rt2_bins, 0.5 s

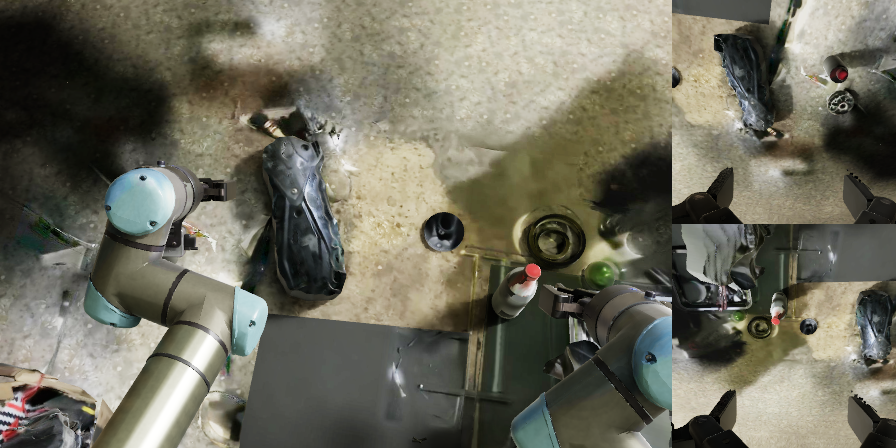R 377 -294 797, 48 -2 -88, 1 100 -2, 88. L 524 280 631, 47 5 -88, -11 99 0, 88. Camera 60 -14 1724, 37 5 -93, 14 -99 0

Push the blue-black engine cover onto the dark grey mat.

0 128 128 128 128 128 128 0 204 122 47 128 129 141 0
